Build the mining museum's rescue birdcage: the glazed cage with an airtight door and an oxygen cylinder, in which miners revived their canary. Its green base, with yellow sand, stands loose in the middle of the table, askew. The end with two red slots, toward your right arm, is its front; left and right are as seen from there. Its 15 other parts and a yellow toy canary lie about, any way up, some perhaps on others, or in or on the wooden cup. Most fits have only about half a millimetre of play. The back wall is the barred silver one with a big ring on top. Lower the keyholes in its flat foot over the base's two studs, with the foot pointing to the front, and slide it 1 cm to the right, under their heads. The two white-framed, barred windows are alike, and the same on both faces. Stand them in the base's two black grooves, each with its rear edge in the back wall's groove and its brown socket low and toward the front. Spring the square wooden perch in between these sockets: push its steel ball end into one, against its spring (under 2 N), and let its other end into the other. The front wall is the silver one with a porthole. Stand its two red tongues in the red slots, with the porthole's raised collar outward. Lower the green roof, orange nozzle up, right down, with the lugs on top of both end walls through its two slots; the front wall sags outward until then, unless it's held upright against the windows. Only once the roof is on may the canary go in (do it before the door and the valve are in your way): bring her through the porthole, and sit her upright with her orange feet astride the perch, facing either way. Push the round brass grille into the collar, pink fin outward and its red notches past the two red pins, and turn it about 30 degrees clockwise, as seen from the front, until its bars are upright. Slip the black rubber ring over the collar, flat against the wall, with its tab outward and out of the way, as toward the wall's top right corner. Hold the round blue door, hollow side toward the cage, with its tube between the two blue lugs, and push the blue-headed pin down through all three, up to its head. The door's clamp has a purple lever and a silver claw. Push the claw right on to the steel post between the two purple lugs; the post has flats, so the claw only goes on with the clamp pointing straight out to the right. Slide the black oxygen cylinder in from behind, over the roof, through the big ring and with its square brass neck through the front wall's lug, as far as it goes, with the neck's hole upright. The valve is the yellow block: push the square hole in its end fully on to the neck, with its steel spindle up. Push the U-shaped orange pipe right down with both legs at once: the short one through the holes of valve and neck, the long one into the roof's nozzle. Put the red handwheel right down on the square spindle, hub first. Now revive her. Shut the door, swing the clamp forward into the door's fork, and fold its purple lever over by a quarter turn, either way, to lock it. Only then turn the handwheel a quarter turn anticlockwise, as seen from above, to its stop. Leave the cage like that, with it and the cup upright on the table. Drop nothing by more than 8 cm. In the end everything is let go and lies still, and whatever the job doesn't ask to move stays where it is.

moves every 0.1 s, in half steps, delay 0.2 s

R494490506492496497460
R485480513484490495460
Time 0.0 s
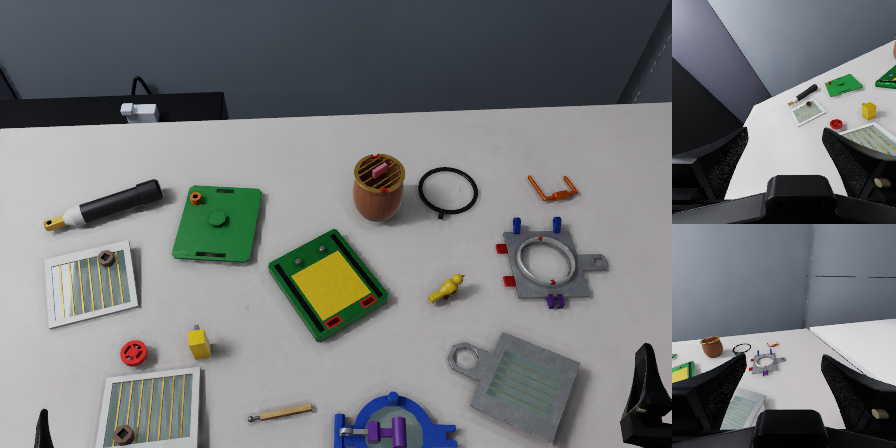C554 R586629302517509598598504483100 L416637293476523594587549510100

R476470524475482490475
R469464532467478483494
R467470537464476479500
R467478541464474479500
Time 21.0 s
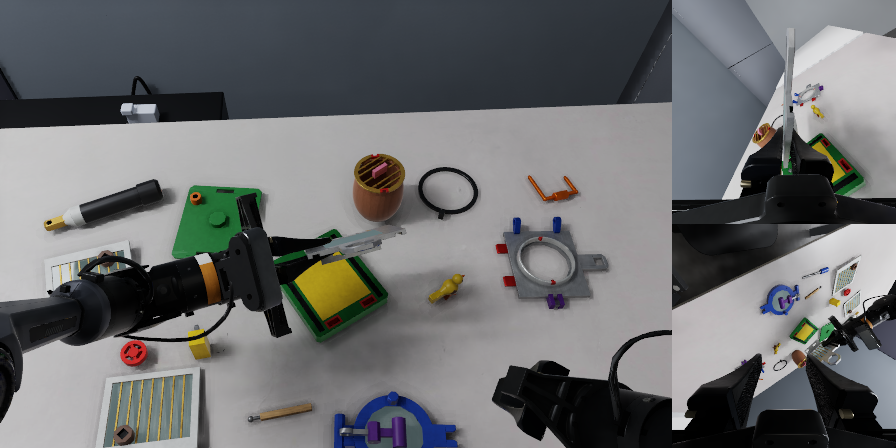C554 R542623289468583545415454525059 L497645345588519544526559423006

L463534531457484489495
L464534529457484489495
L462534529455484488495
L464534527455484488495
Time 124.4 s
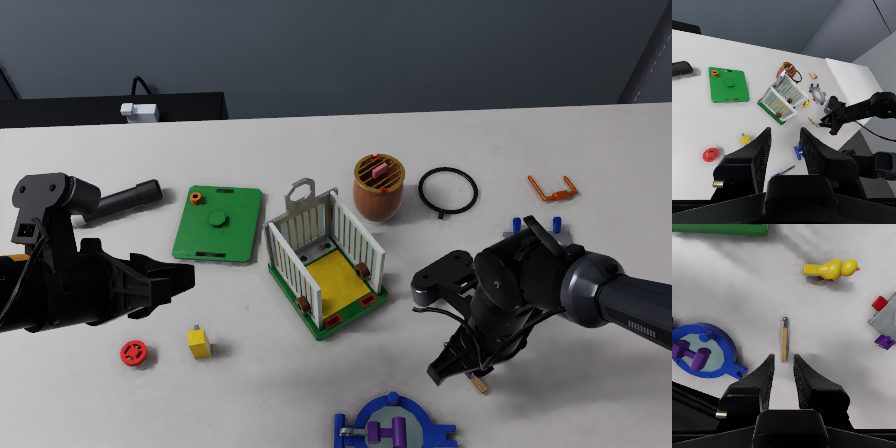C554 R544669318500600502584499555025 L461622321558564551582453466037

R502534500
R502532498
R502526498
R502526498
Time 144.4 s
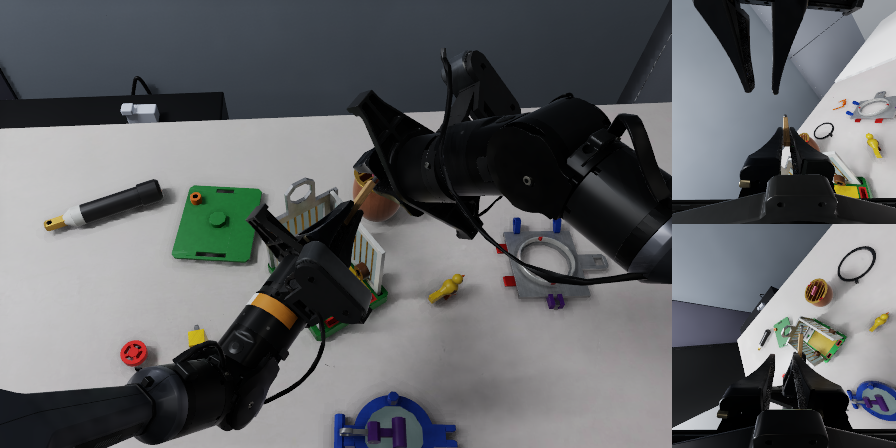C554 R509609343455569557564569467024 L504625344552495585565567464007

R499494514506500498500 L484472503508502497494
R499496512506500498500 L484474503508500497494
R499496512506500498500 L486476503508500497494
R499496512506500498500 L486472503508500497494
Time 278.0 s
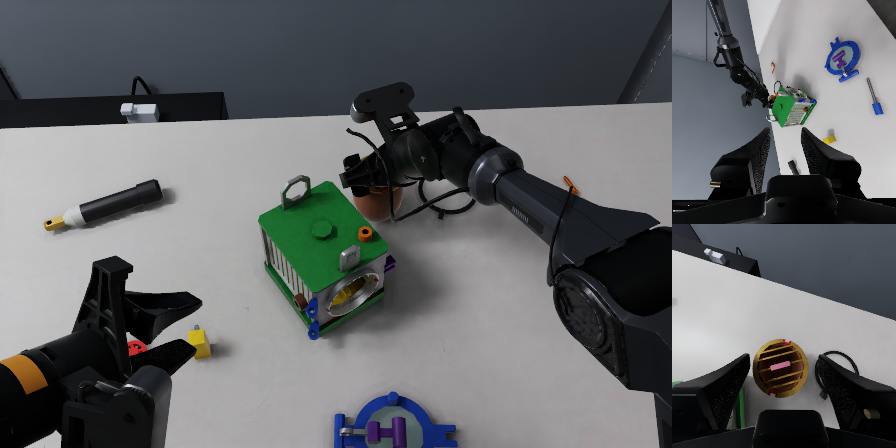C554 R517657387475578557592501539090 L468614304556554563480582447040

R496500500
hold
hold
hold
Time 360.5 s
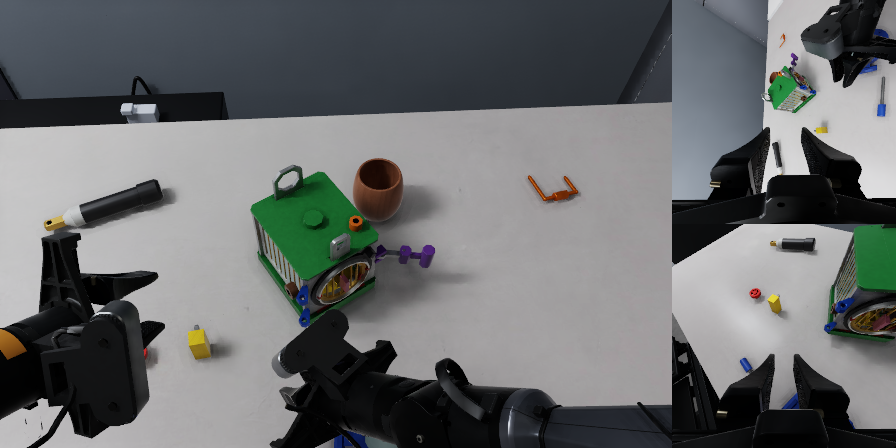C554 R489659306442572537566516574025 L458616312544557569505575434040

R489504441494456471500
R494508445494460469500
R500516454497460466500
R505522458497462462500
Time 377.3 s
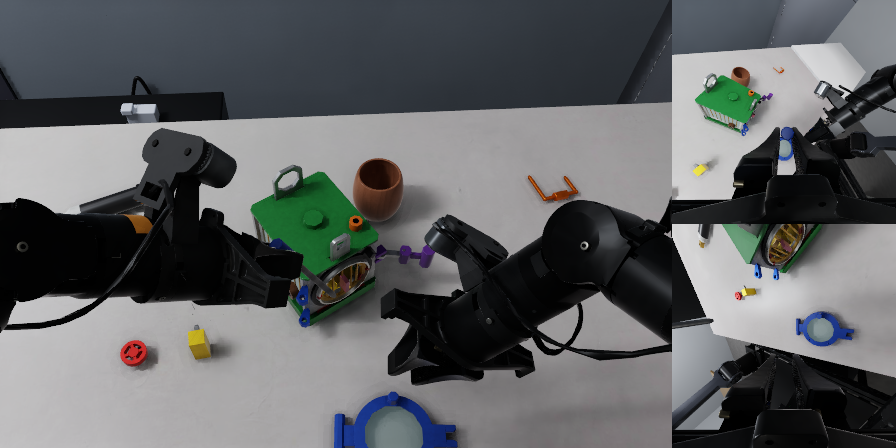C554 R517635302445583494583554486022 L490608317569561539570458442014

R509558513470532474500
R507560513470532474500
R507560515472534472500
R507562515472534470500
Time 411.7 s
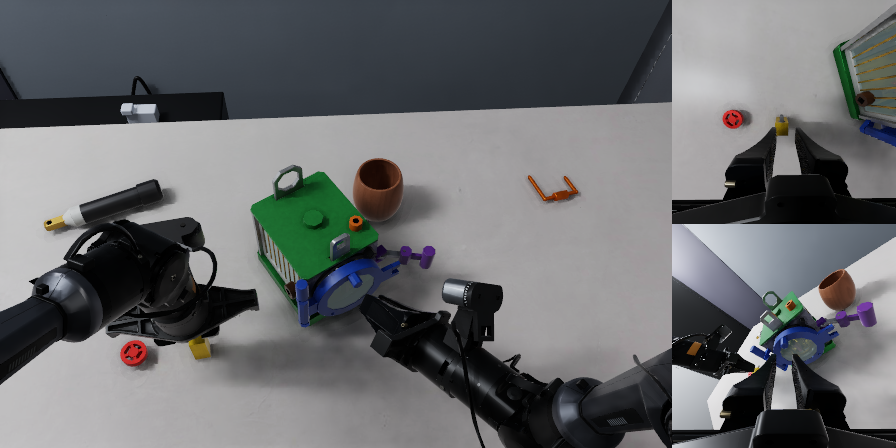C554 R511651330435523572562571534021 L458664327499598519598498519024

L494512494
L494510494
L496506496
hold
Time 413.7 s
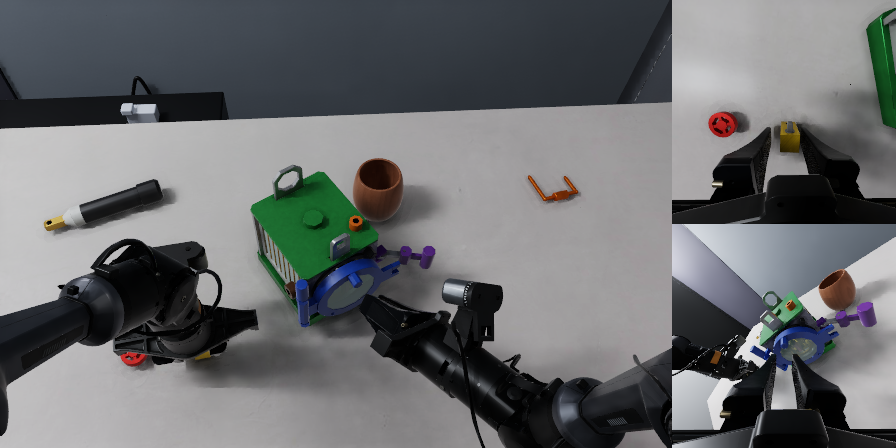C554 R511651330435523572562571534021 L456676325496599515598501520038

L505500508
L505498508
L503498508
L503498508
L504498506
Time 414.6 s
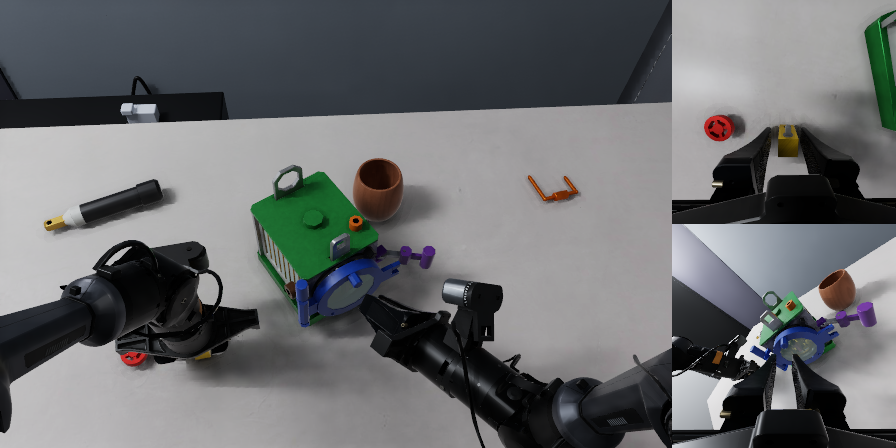C554 R511651330435523572562571534021 L457676326496599516598500520038

L500500502500500500462
L500500502500500500462
L500500500500500500477
L500500500500500500481
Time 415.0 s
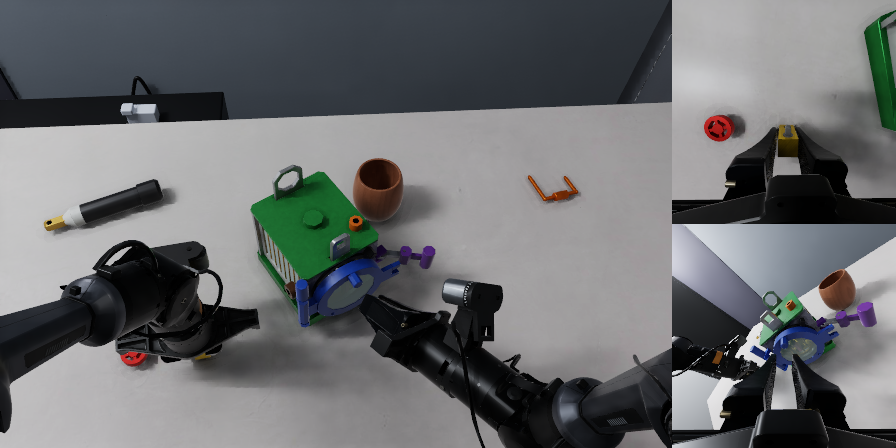C554 R511651330435523572562570534021 L457676326497599516598500520022

L500500500500500500481
L500500500500500500481
L500490500
L500480500
L504466496500506500490
L509452493500512500490
L516460481500526500490
L526474472500538500490
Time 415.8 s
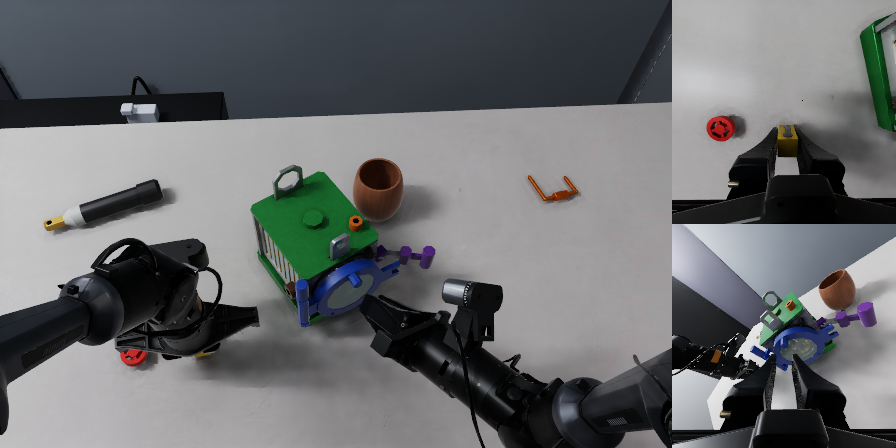C554 R511651330435523572562570534021 L457674327497598517598500519020

L533486466498546500490
L535492461498548500490
L535494461498548498490
L535494463500548498490
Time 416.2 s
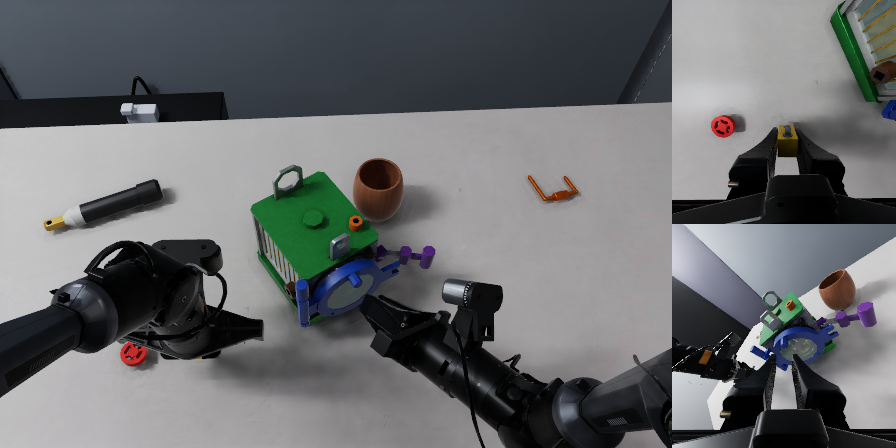C554 R511651330435523572562570534021 L460671323499599517600502498020

L535494465502550496490
L537492467502550496490
L537492467502550496490
L537492467502548496490
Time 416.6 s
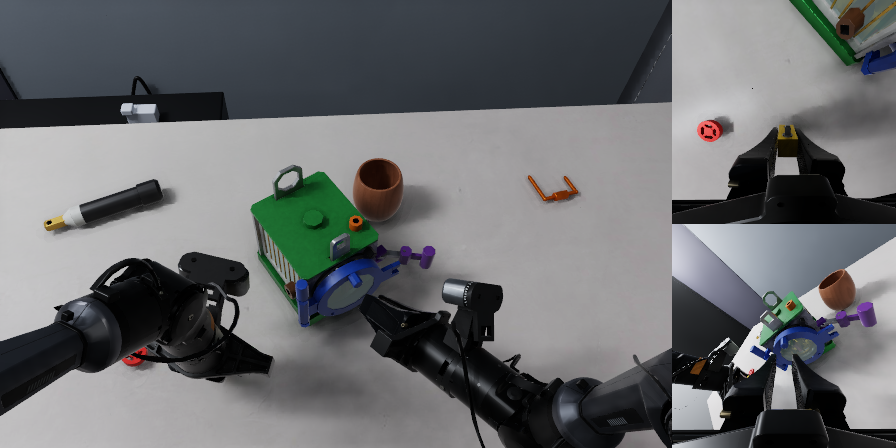C554 R511651330435523572562570534021 L464671317503599515596501471020

L537494465500548496490
L537494465500548498490
L537492465500548498490
L535492463502548498490
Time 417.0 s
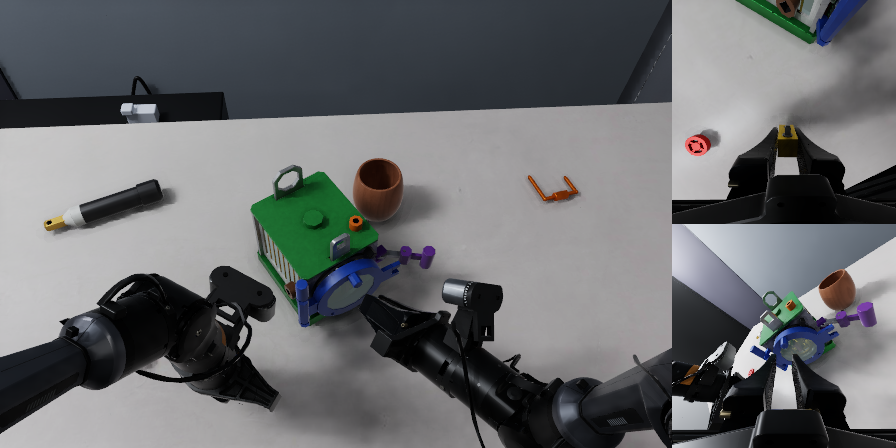C554 R511651330435523572562570534021 L468671313507599514586501449020

L533494461500548496490
L533494461500548496490
L533494463500548496490
L535494463500550498490
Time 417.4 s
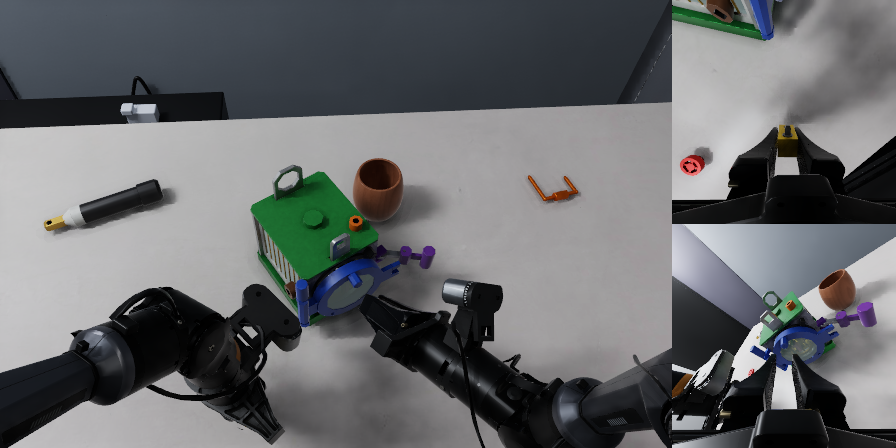C554 R511651330435523572562570534021 L474671308511599511567501425020

L531502464500542498490
L524508470498534498490
L516510475498522498490
L511514485498512498490
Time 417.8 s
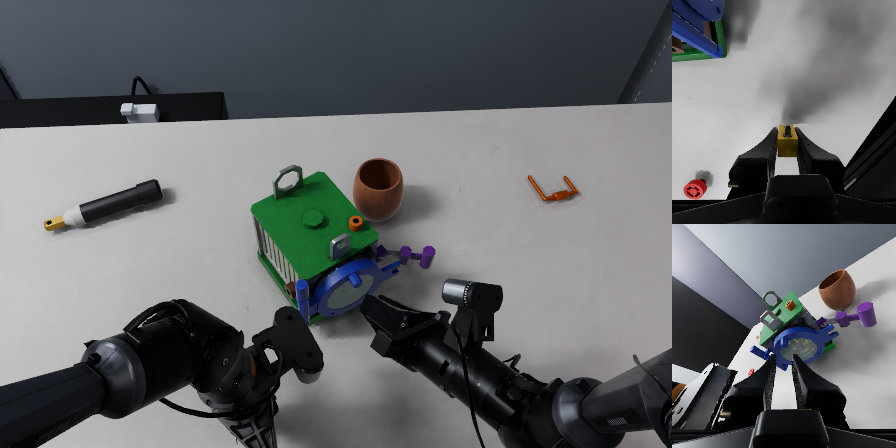C554 R511651330435523572562570534021 L478671303515599508545501411020

L507518489
L505520492
L505520492
L505518492
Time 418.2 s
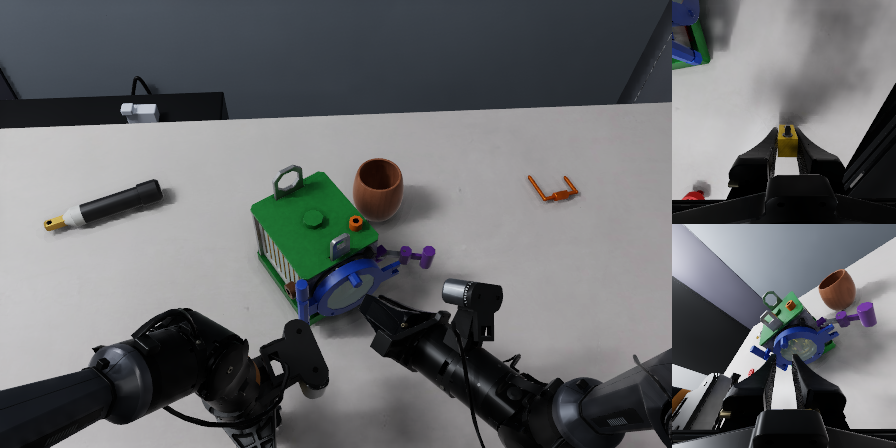C554 R511651330435523572562570534021 L479673302515599507539501408020

L505516492
L505510492
L505506492
L505502492
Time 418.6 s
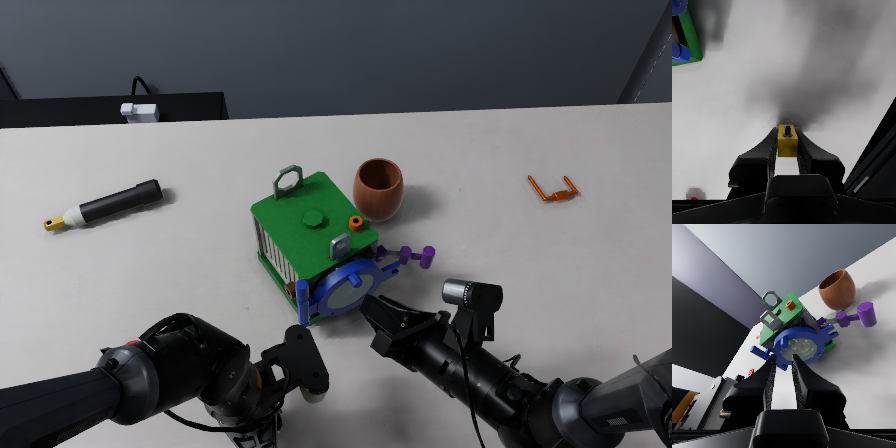C554 R511651330435523572562570534021 L479676302516599507539501408020

L505502492
L505502492
L505502492
L502502494
L500502496
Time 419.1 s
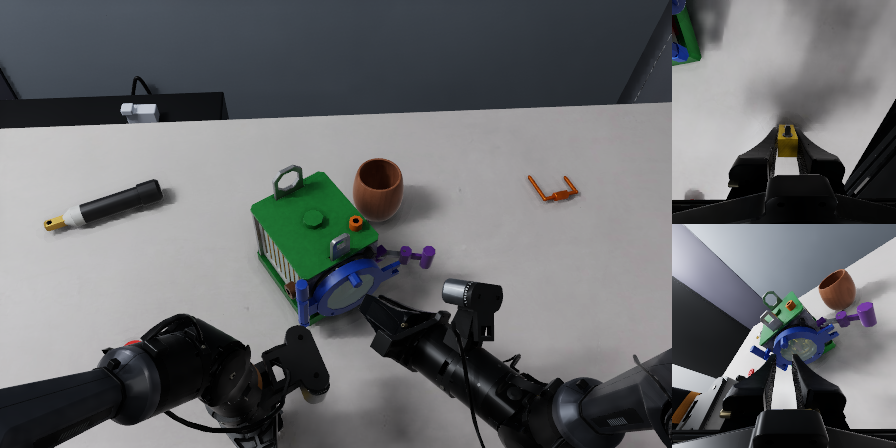C554 R511651330435523572562570534021 L480676301516598507539500408020

hold
hold
hold
hold
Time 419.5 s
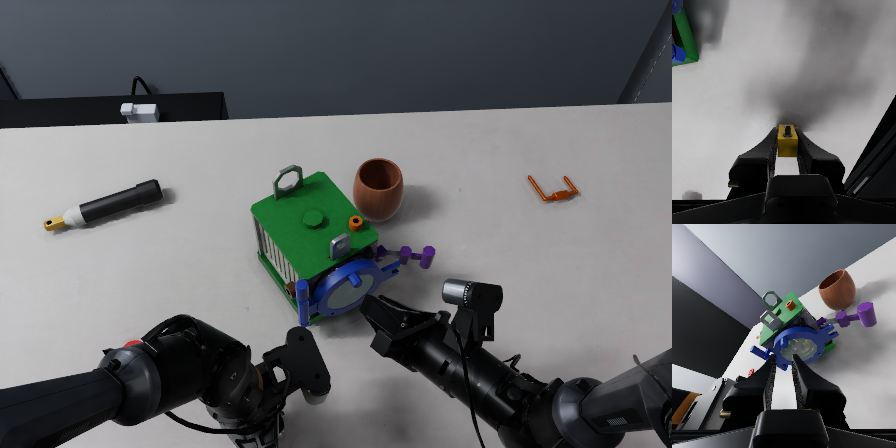C554 R511651330435523572562570534021 L480676301516598507538500408020

L500502498500500500520
L500502498500500500520
L500500498500500500516
hold
L502498504
L502498502
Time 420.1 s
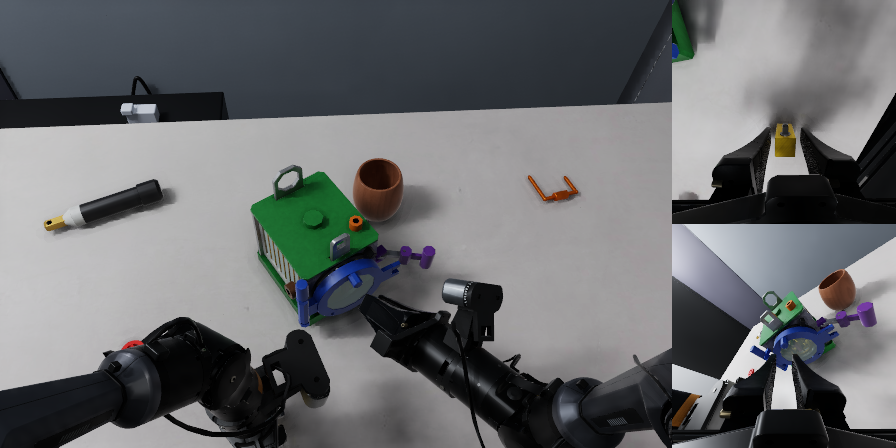C554 R511651330435523572562570534021 L480677300516599506538499408039

L502498502
L500486504
L498474504
L492446501
L486418499
L480394502502500500500
L477380506506500500500
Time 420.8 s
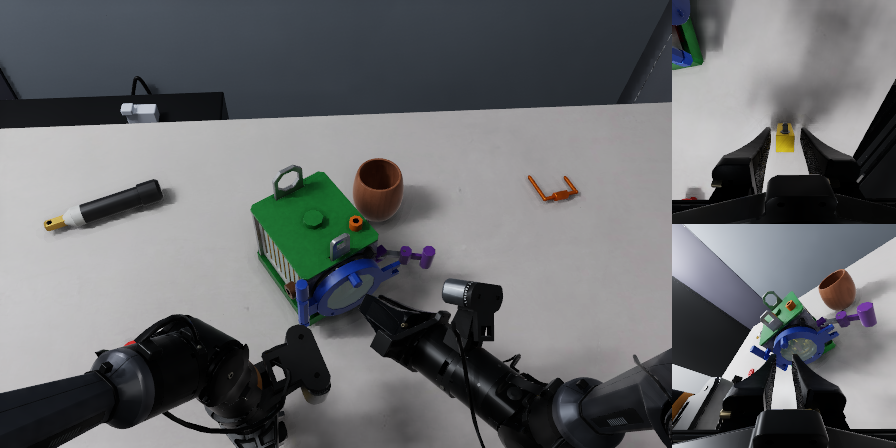C554 R511651330435523572562570534021 L480674301517598507538500408039

L466384529510500501500
L454390549512498501500
L445424564512500501500
L442452570512500501500
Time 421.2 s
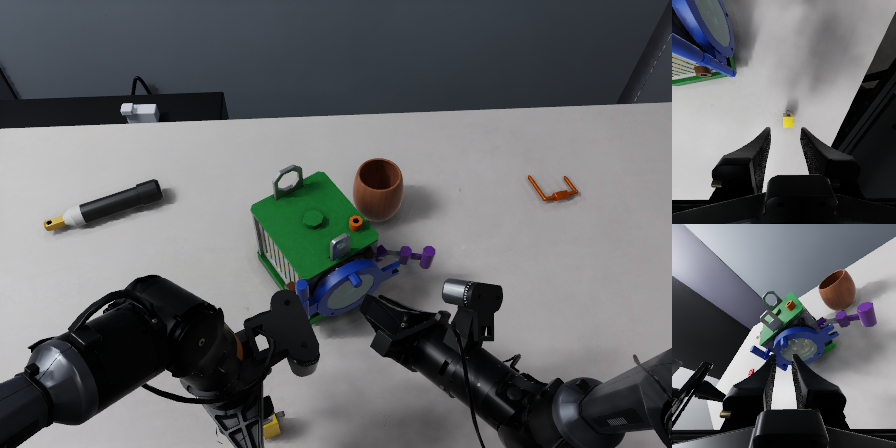C554 R511651330435523572562570534021 L477655303519598510539502408039

L442470570512502503500
L444486570510502503500
L444498570508502503500
L444506572506502500500
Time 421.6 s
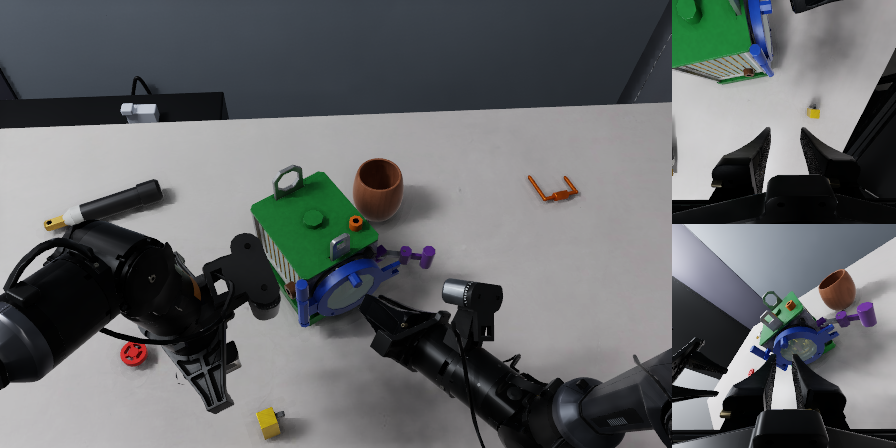C554 R511651330435523572562570534021 L469646315519597517539509408039

L448510574508500499500
L452512578508500499500
L454512579510500499500
L454514579510500499500
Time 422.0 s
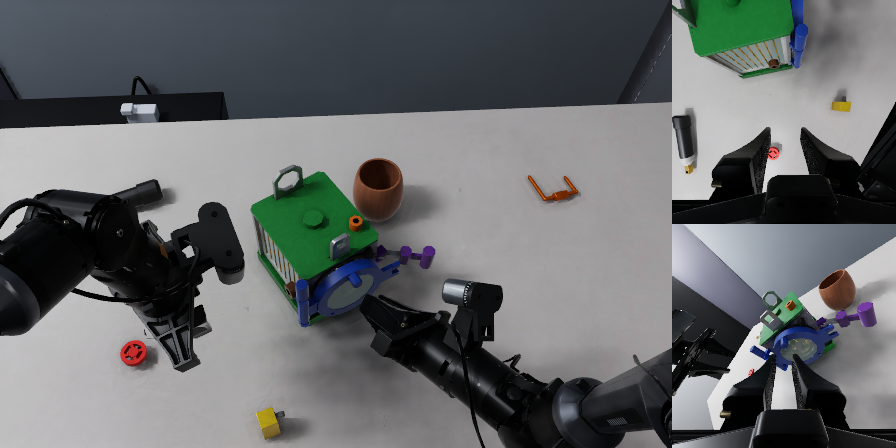C554 R511651330435523572562570534021 L460648326519596520539511409039

L452516576510500497500
L452518576508500497500
L452518576508500497500
L452518576508500499500
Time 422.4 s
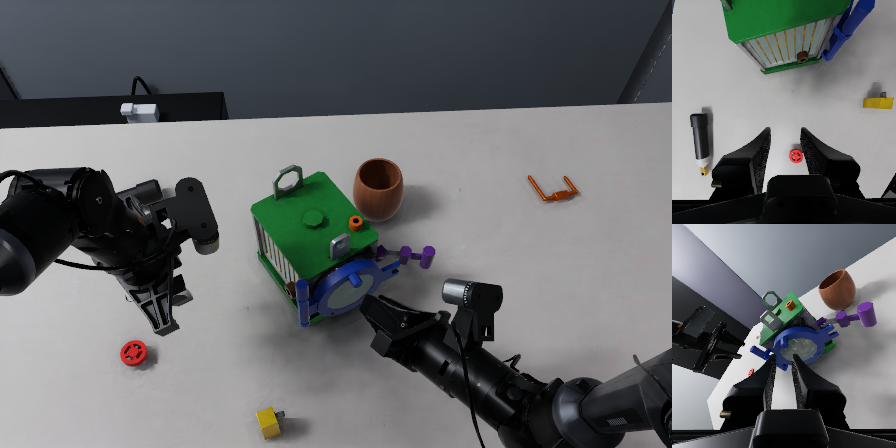C554 R511651330435523572562570534021 L452652338519595523539515409039

L452518576510500499500
L452518576510500499500
L450518576508500499500
L450518576508498499500
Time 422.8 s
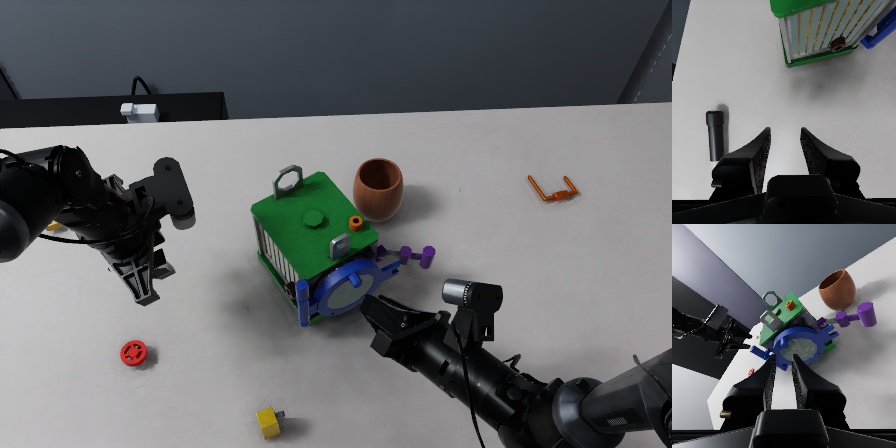C554 R511651330435523572562570534021 L444656350520594527539517409039

L450516574508498499500
L450516574508500499500
L450514574508500499500
L450512570508500497500
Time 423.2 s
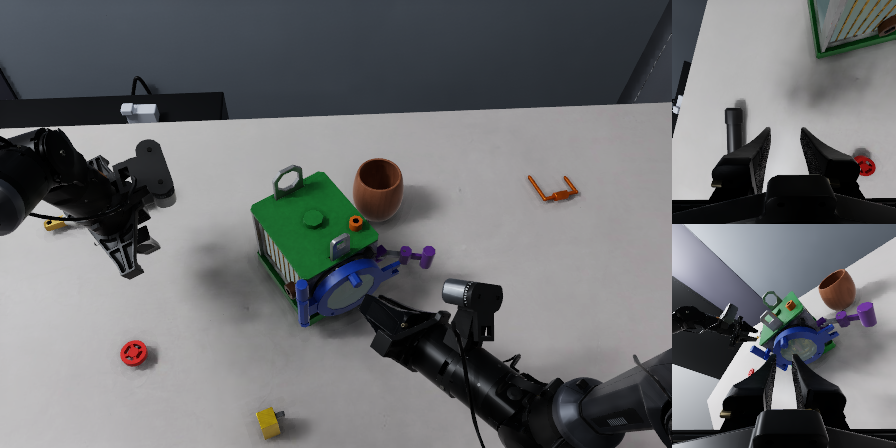C554 R511651330435523572562570534021 L437660360520593530539520410039

L455510561506500496500
L462506551
L469504540502500498500
L478502526
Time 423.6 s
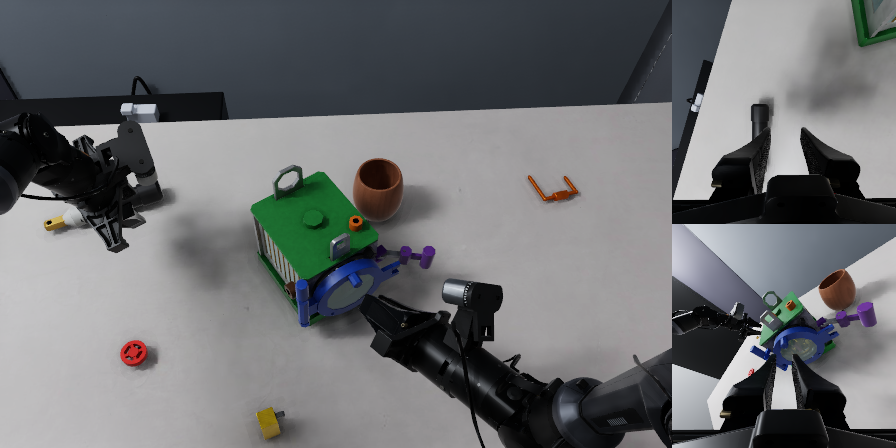C554 R511651330435523572562570534021 L428664375521591536540526412039

L480500521
L483498517500500498500
L485496515
L485496513
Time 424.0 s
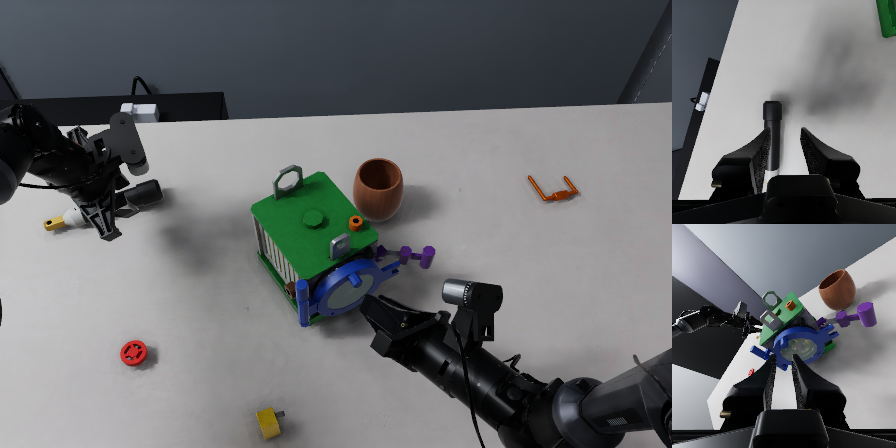C554 R511651330435523572562570534021 L425666380521591537540527412039

L487494513500500498500
L487496511
L487496511
L487496507500500498500
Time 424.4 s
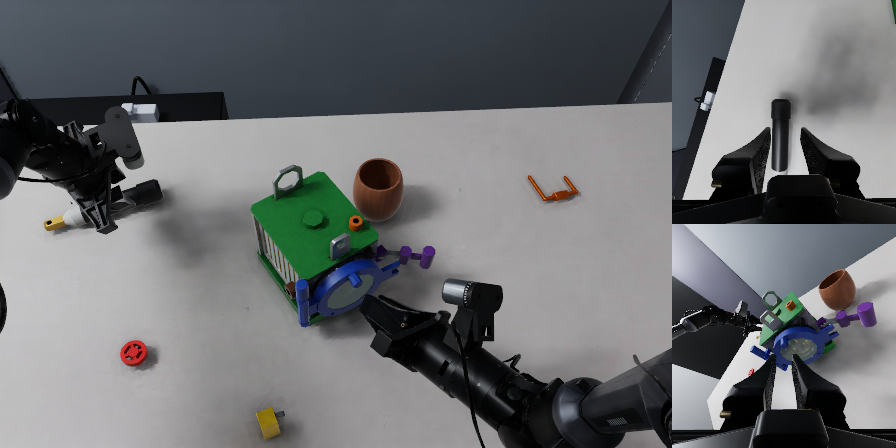C554 R511651330435523572562570534021 L423666383521590538540528412039

L492494503
L494494500
L496494498
L496494498
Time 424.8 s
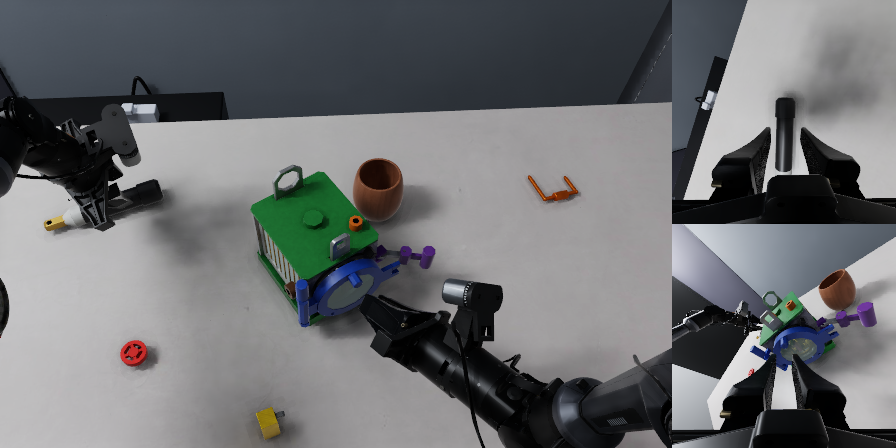C554 R511651330435523572562570534021 L422666384521590538540528413039

L496494498
L496494498
L496494498
L498496498
hold
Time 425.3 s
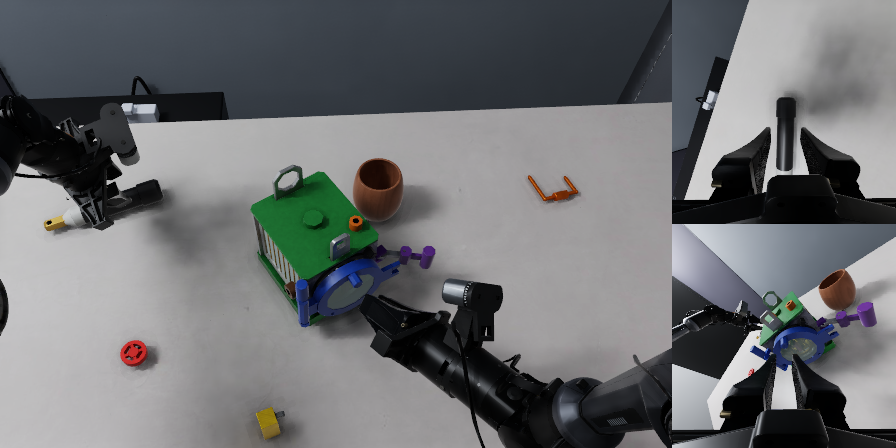C554 R511651330435523572562570534021 L421666384522590538540528413039

hold
hold
L504508504502502500509
L505518510502502500509
L507530515502502500505
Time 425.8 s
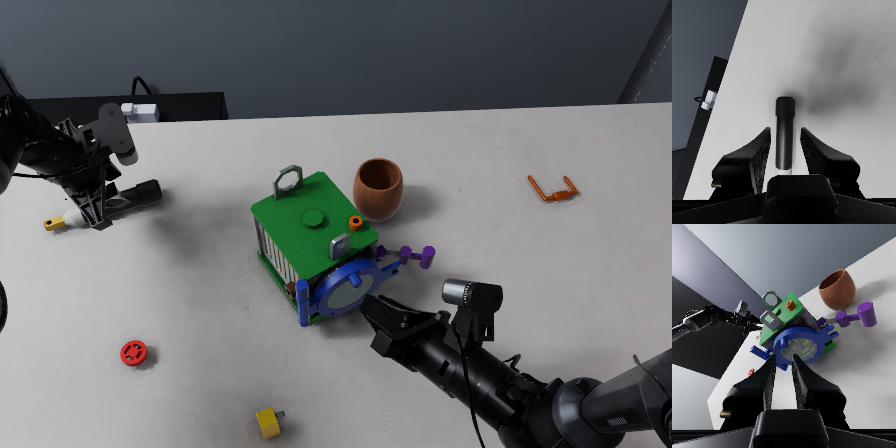C554 R511651330435523572562570534021 L421666384522590538540527412041

L507534517
L507532519
L507522517
L507516517
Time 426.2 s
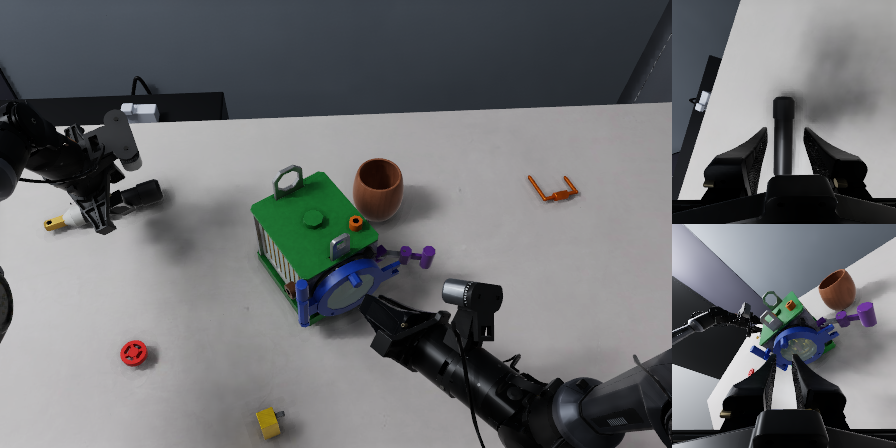C554 R511651330435523572562570534021 L422670385523590537539526412048

L507514515
L507514515
L507516515
L507514513
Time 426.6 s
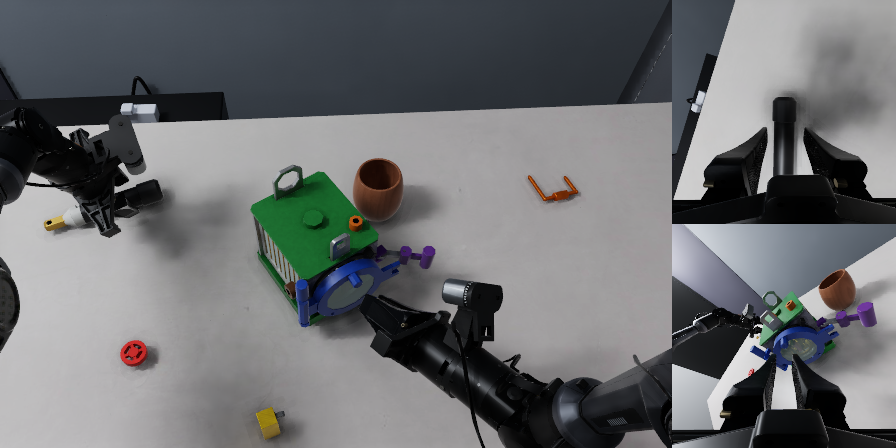C554 R511651330435523572562570534021 L422673386523590537539526412048

L507512513
L507508511
L505504510
L505500510
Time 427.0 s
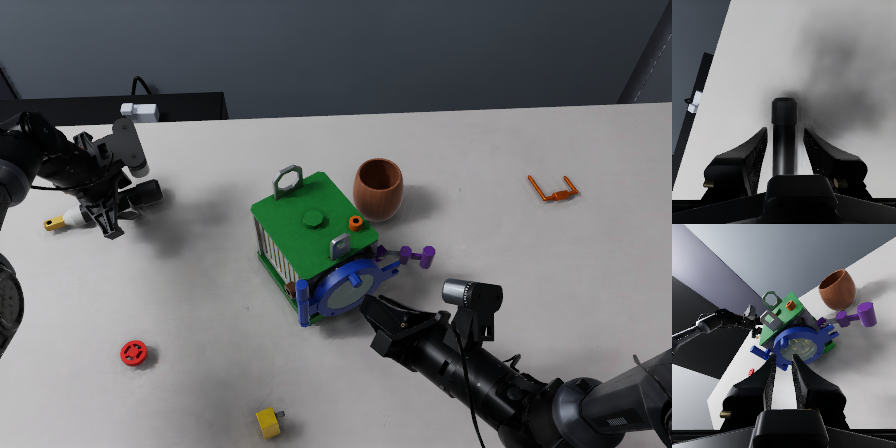C554 R511651330435523572562570534021 L422675387523590537539526412048

L505500508
L506500506
L506502506
L504502504
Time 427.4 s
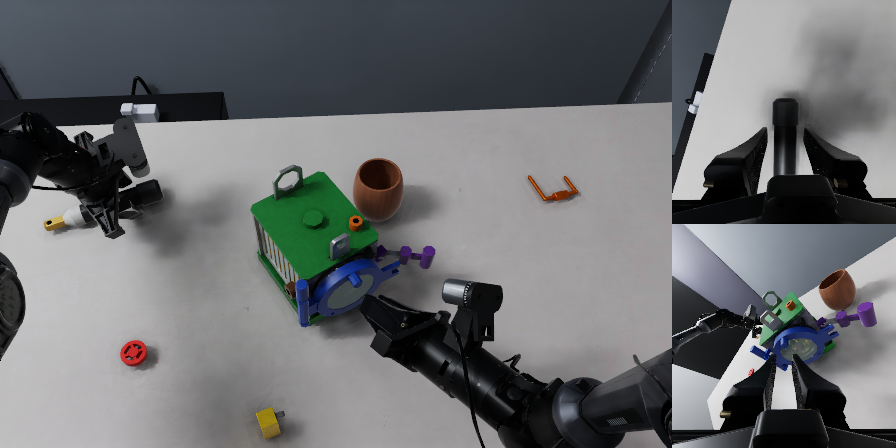C554 R511651330435523572562570534021 L422675387523590537539526412048

L502502502
hold
hold
hold
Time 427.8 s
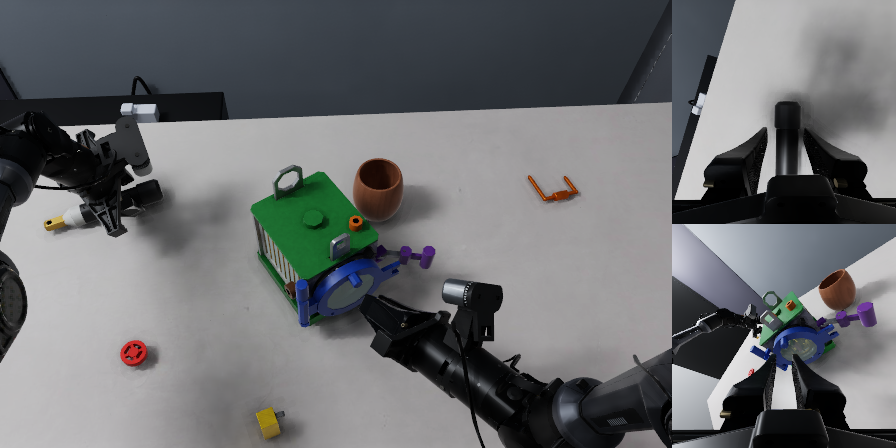C554 R511651330435523572562570534021 L423675388523589539539528412048

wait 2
R484474501500502502509 L500502498500500500460
R468450499500504506509 L500502498500500500460
R452436500497506508505 L500494500500500500467
R444434504497510510500 L500488500500500500471
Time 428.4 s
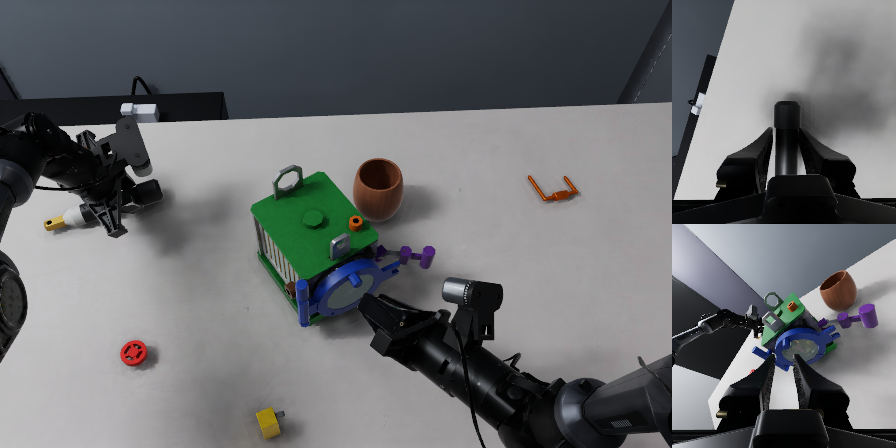C554 R510649329435522572562571534027 L423675388523590538539528412032

R442436503495510510500 L500482500500500500471
R460456503495508508500 L500482500500500500471
R452462502495510508500 L502468496500496498490
R440466501497512512500 L502456496500492498490
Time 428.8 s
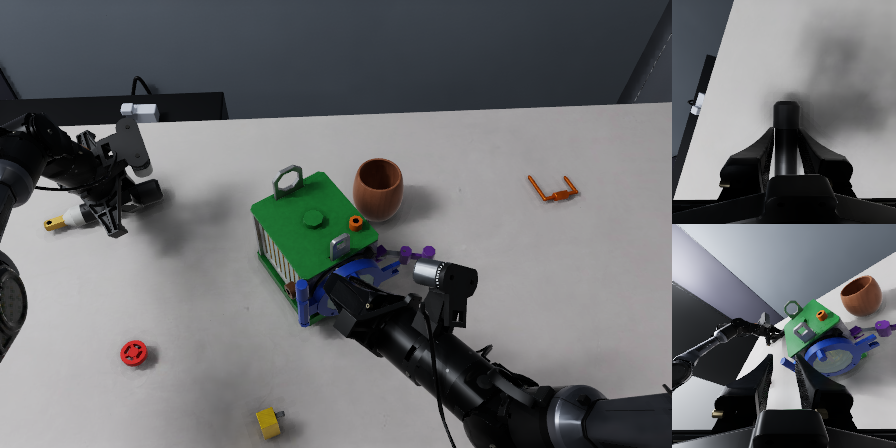C554 R501638329436519575559574532029 L423675388523590538539528412030

R426460500497512514500 L505444492500490496490
R448478502495510508500 L504448494500494498490
R442498501493510507500 L505448488500488496490
R430510502493512509500 L505452484500480494490
